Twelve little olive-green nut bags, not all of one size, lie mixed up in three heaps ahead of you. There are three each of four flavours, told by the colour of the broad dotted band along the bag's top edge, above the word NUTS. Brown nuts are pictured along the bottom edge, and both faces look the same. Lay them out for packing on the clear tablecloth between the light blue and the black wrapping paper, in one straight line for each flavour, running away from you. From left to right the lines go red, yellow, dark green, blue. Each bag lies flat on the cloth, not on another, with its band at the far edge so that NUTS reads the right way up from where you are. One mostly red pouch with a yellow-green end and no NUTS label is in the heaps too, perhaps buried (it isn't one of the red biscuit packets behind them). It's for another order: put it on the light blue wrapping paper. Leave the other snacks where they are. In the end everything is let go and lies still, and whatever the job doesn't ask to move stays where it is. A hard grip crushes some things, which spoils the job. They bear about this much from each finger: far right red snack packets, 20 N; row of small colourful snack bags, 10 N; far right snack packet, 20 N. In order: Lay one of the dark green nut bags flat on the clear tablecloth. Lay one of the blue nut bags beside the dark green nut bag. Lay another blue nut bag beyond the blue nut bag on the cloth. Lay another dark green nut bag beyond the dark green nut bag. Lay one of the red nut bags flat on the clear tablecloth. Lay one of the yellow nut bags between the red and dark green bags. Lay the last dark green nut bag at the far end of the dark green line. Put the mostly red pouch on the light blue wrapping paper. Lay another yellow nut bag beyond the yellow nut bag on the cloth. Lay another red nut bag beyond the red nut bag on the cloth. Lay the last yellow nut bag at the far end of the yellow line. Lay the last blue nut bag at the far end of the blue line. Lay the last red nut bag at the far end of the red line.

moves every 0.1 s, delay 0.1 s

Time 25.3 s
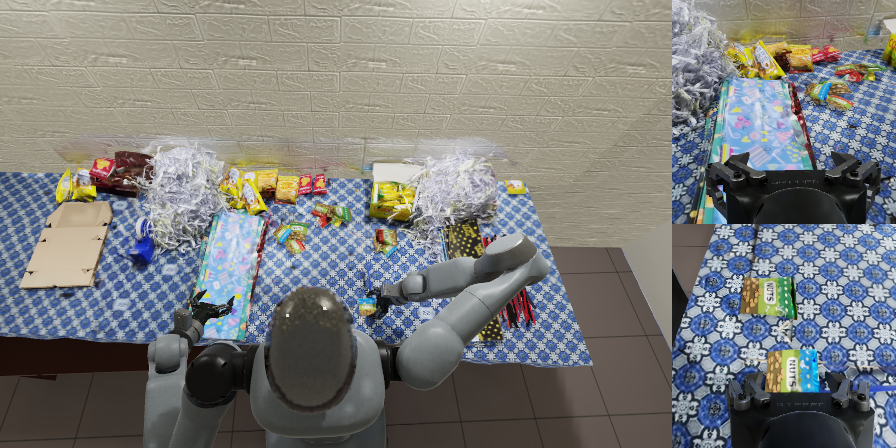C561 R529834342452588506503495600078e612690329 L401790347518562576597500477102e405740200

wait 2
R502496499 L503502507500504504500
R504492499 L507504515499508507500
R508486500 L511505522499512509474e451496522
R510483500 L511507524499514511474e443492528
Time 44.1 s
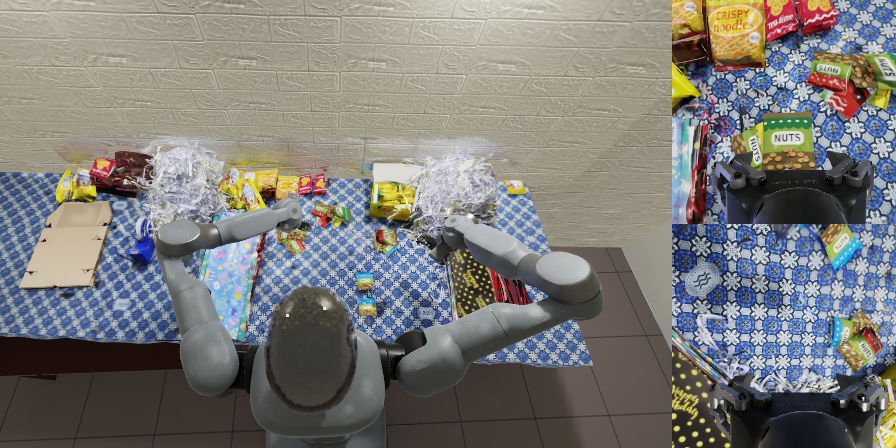C561 R586798381492597521431479570102e619666303 L462814421501595530598504483094e392707349

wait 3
L500514505
L500528510
L497525506
L496522506
L499523510e513506506
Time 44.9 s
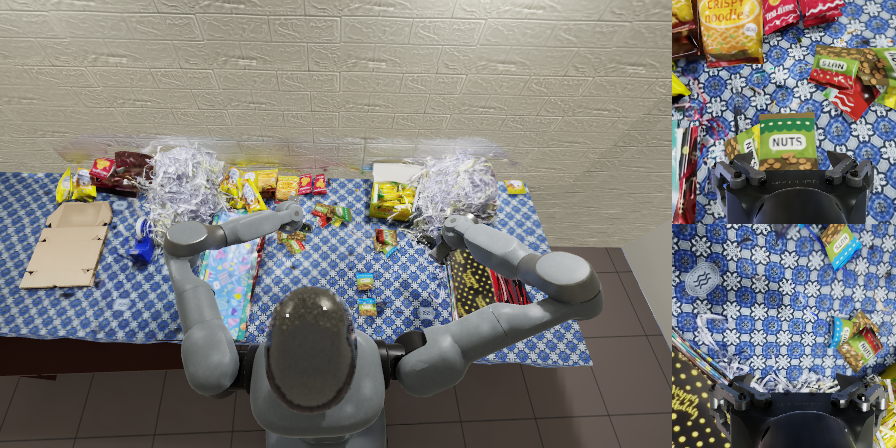C561 R586798381492597521431479570102e619666303 L462822424501595530598504483094e395710350

L498524506500500501495e514505506
L495517505500499501495
L497509503500499500492
L499505501500500500492
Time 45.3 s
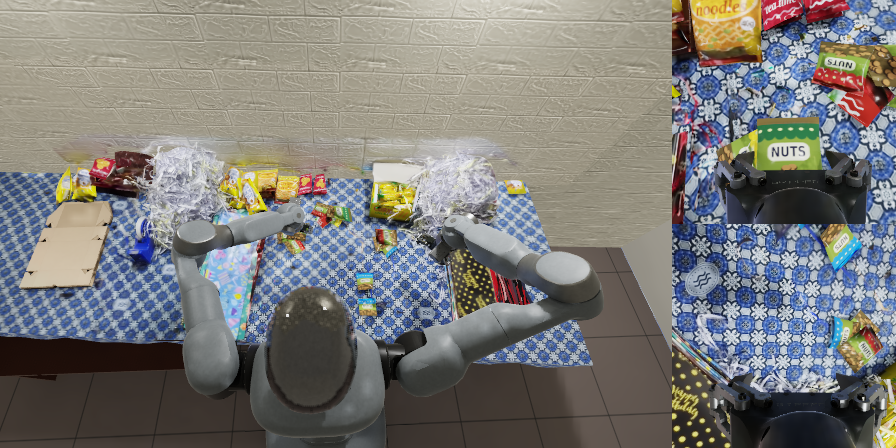C561 R586798381492597521431479570102e619666303 L462829427501595530599504484089e399712352

L499502501500500500492e504494503
L499501500500500500492e504494503
L499501499500500501492
L499501499500500501492
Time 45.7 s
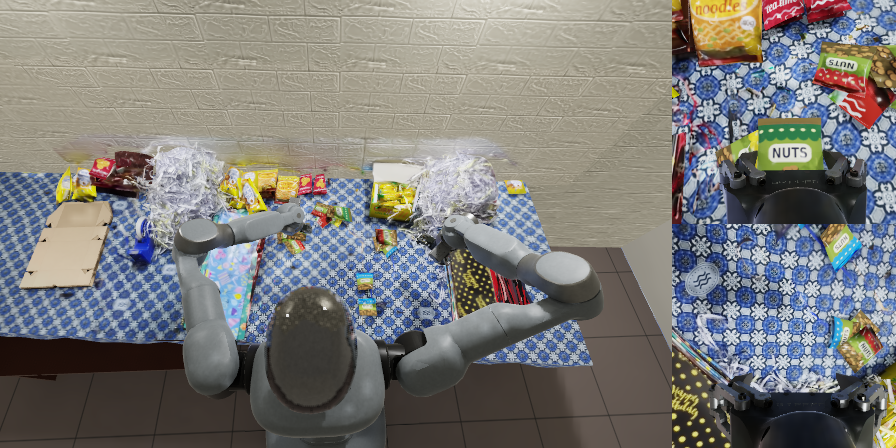C561 R586798381492597521431479570102e619666303 L462830427501595530599504484083e400711352

L499501499500500501492
L499501499500500500495
L499501499500500500495
L499501499500500500506
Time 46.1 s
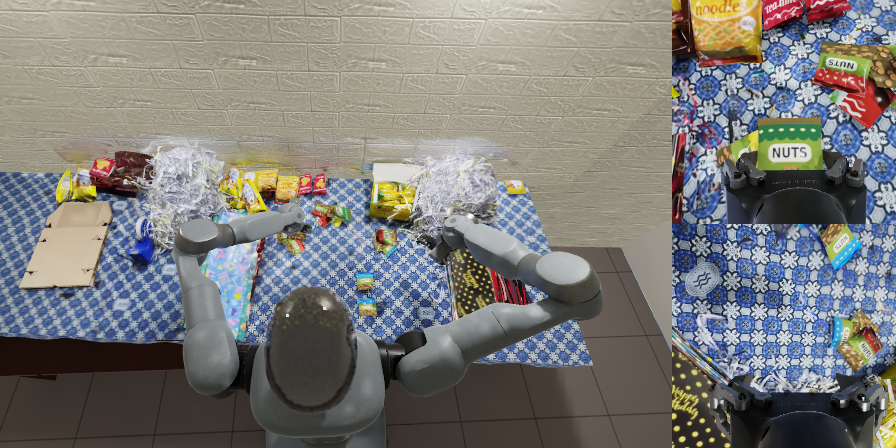C561 R586798381492597521431479570102e619666303 L462830427501595530599504484081e400711352

L499491497
L499481495
L502467497
L505458500
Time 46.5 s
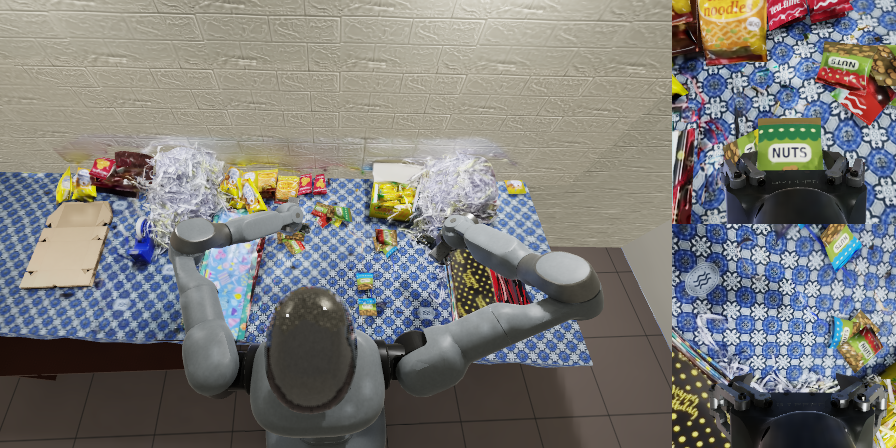C561 R586798381492597521431479570102e619666303 L460826425500596530599505484081e398709352

L505471502
L504489502
L502499499
L502499500
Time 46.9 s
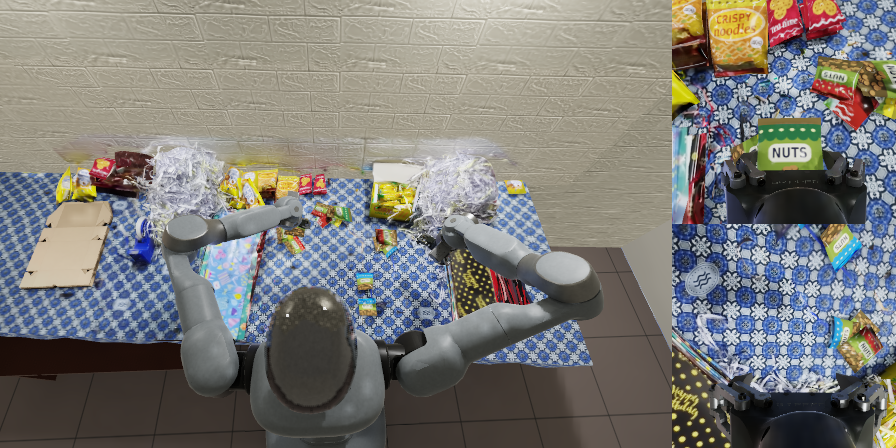C561 R586798381492597521431479570102e619666303 L461817426501595530599505484081e396704351

L502499500
L502498500
L501498500
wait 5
L509497489
L518495477501498500500
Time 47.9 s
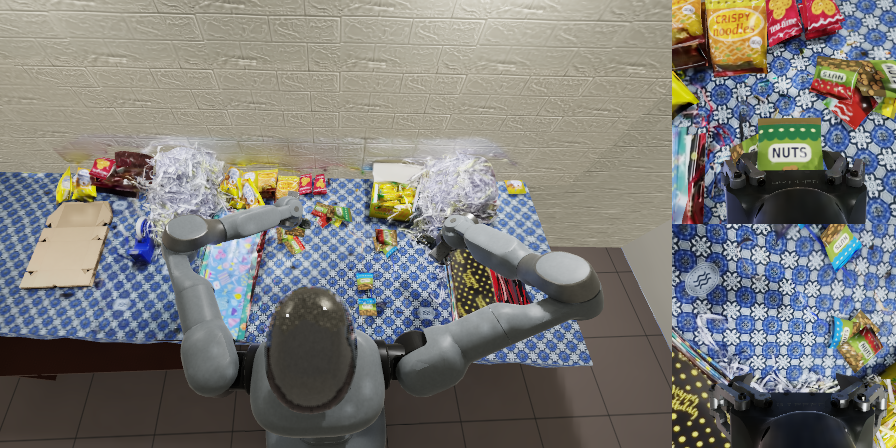C561 R586798381492597521431479570102e619666303 L462817425500595530599505484081e396704351

L525497470502498500500
L525501468502499500500
L523502470
L523503469501499500500
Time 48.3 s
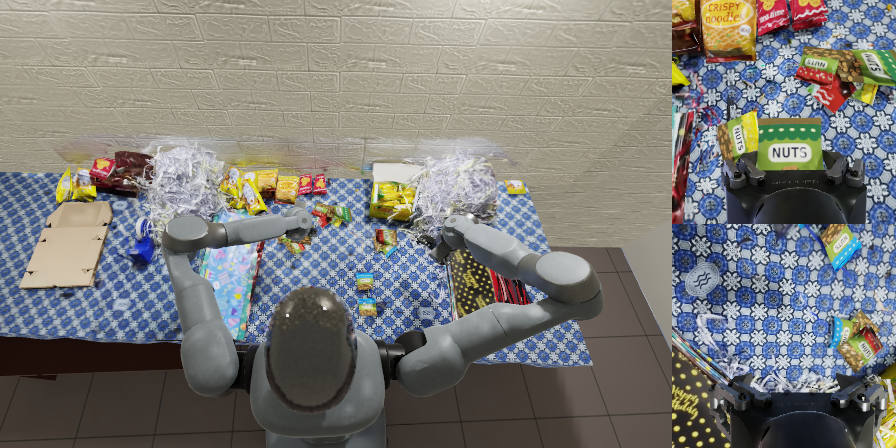C561 R586798381492597521431479570102e619666303 L469816415499594533599505488081e396704351

L524503470502498500500
L524504468501499499500e505515501
L523504469501499500500e505517501
L523503470502498500500
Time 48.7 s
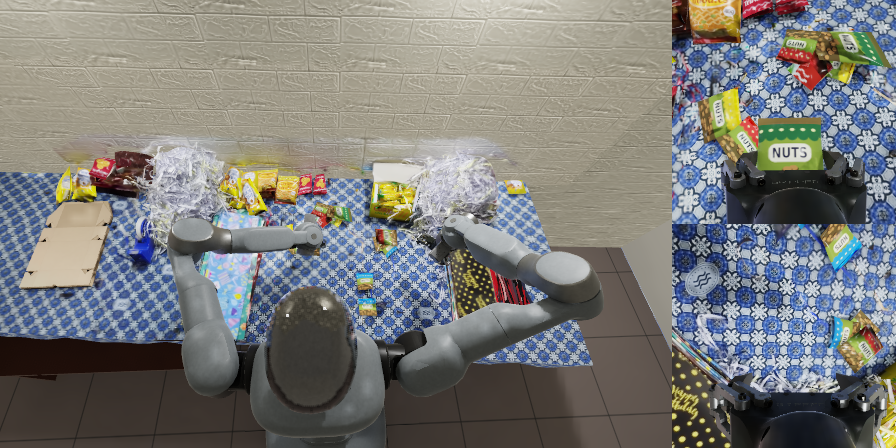C561 R586798381492597521431479570102e619666303 L477816403498594535599506491081e399707352

L524503470
L522503470501499499500
L522503470502498500500
L523503470502499500500
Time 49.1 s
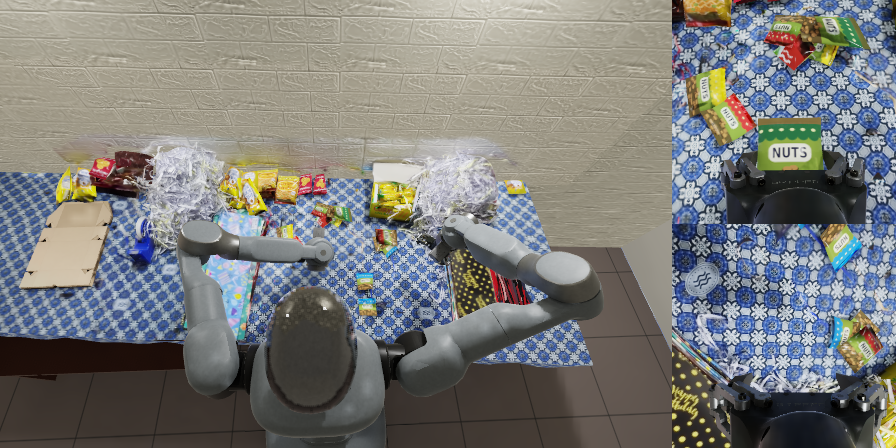C561 R586798381492597521431479570102e619666303 L485817392497593538600506494081e403712353

L523503470502499500500
L521503470502498500500
L521504470
L519506471501499500500
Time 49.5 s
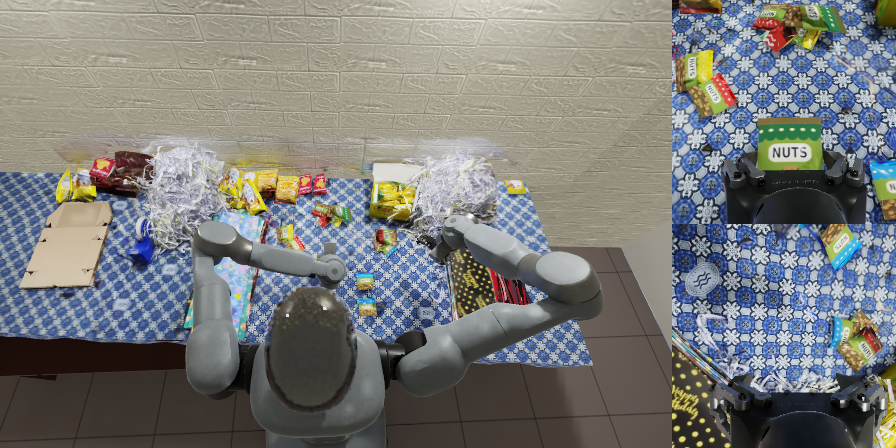C561 R586798381492597521431479570102e619666303 L494817380496591540600505497081e412716355

L519507473502498500500
L514507478e525500505
L510511484502498500500e523498505
L507512490503498500500
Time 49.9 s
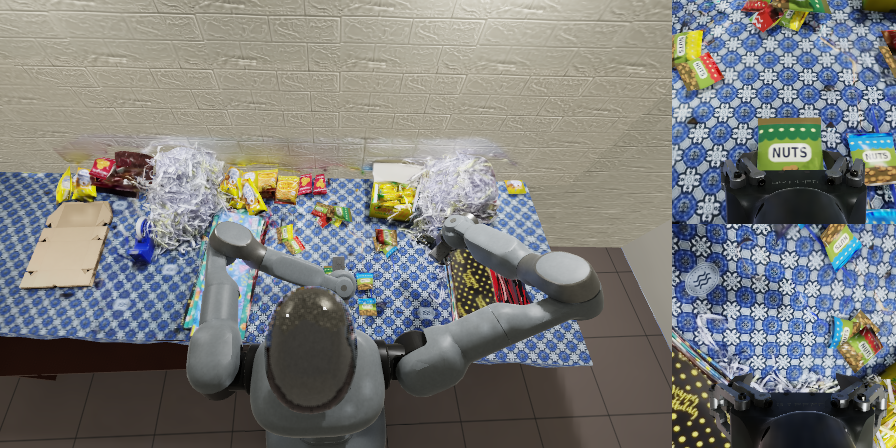C561 R586798381492597521431479570102e619666303 L501820370496591542600505500081e421718357

L506513489502499501500
L502513494
L502513496
L500512498
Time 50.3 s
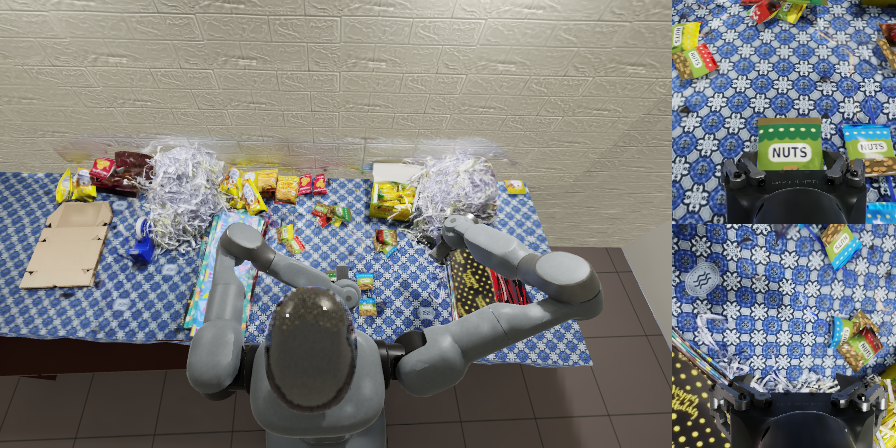C561 R586798381492597521431479570102e619666303 L503824367495590544600505501081e427720357

L501509499
L501508499
L500508500
L500508500
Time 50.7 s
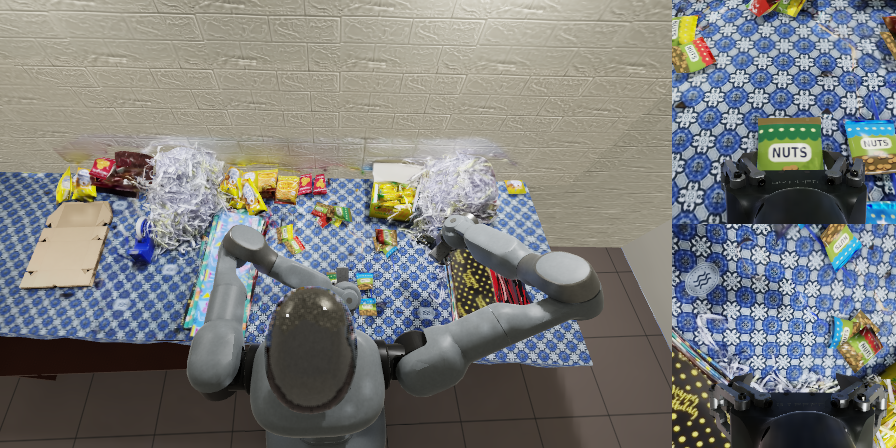C561 R586798381492597521431479570102e619666303 L503827366494590544600506501081e428722357

L500507500
L500506500
L500505500500499500514
L500503500500499500512
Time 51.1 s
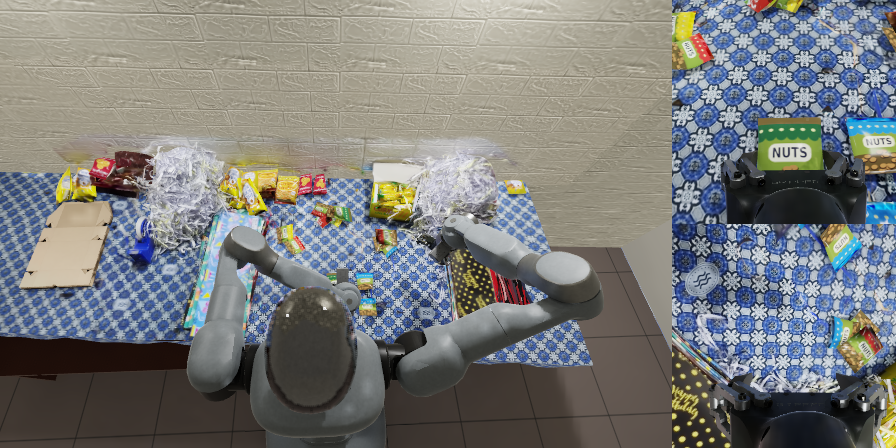C561 R586798381492597521431479570102e619666303 L503829366494590544600506502082e428724356

L500502500500500500509
hold
hold
hold
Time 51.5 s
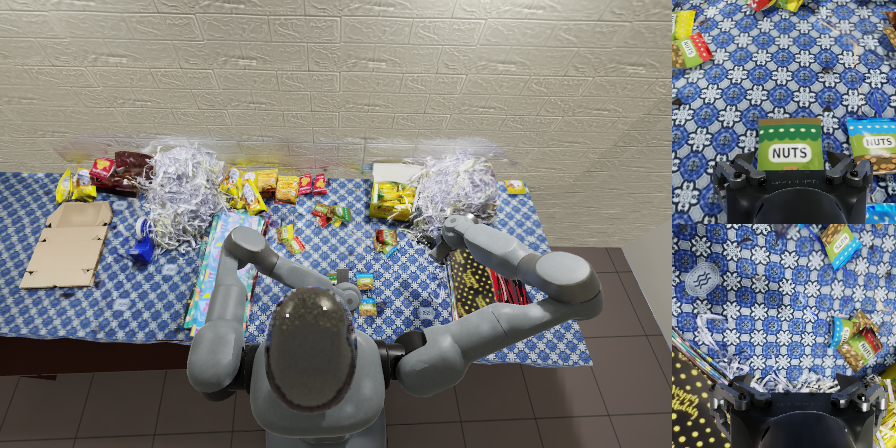C561 R586798381492597521431479570102e619666303 L503830366494590544600506502092e429724356

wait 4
L500496498
L501492495
L502485492
L503481491
L497474500
L490469510
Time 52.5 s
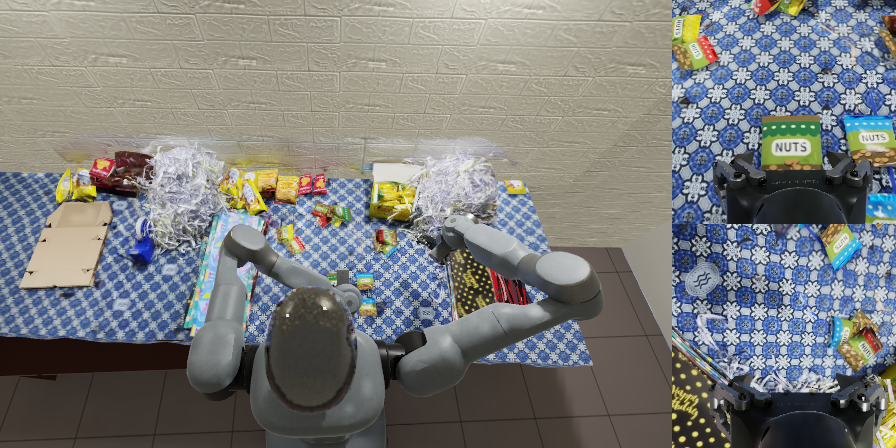C561 R586798381492597521431479570102e619666303 L503824364494590544600506502092e428721357

L486474516499506502500
L488484513497511505500
L487491513495513506495e488472502
L488493515495515506495e488471501
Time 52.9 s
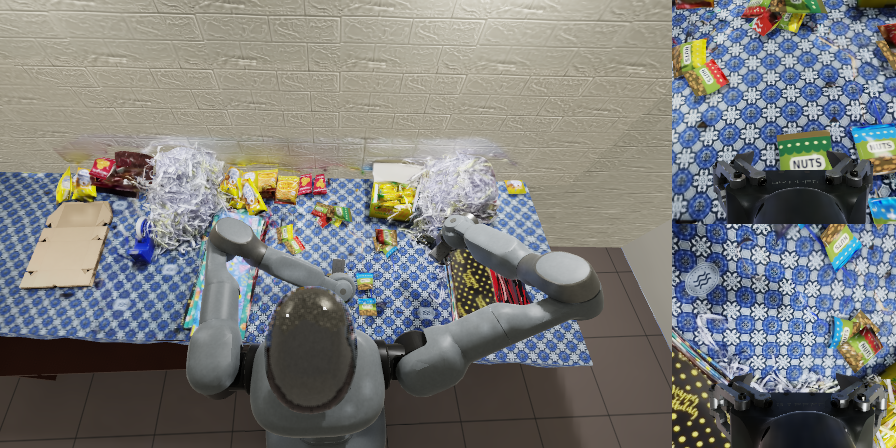C561 R586798381492597521431479570102e619666303 L498817369494591541599510491092e421712358

L484495519496516507492
L484498516495516507493
L483498517495515507495
L483498517495515507500
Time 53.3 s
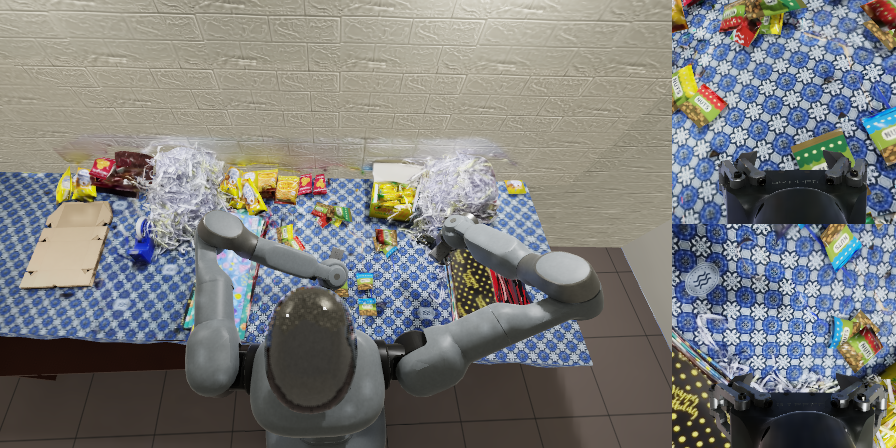C561 R586798381492597521431479570102e619666303 L493816375495593536592518466083e416703358

L484499518495516506500
L484499519495516506500e486493496
L483498518496515506500e488493496
L486498517495515505500
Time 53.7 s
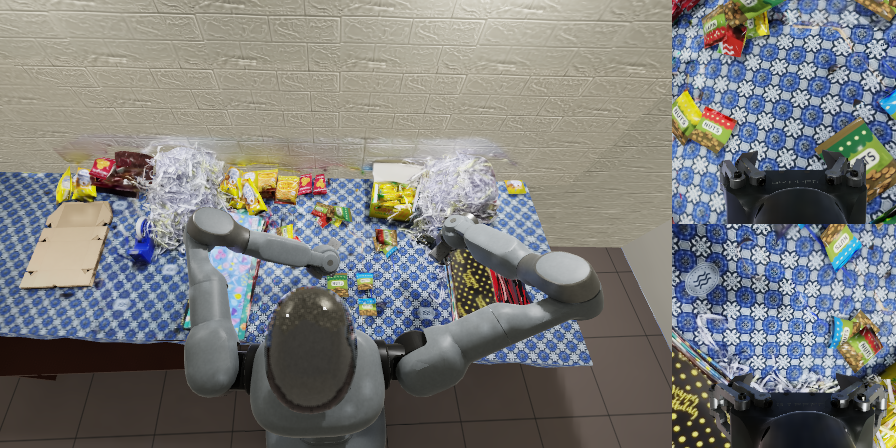C561 R586798381492597521431479570102e619666303 L487816381494595530579523444082e411698357

L485498517495516505500
L483498519496516505500
L483499518496516505500e518456500
L483498518495516504500e535440500
